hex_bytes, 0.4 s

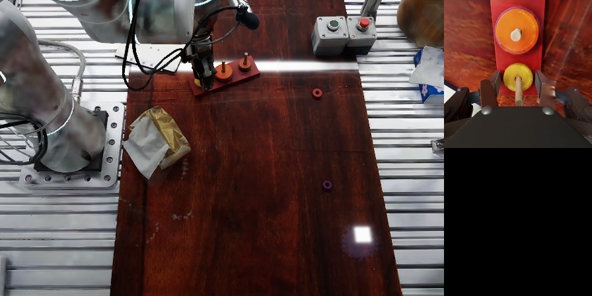R -53 822 525, 1 100 1, 36 0 -93, 47. Camera 847, 0 93 38, 100 0 0

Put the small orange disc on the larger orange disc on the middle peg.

7FE7FA7A68028028026DE
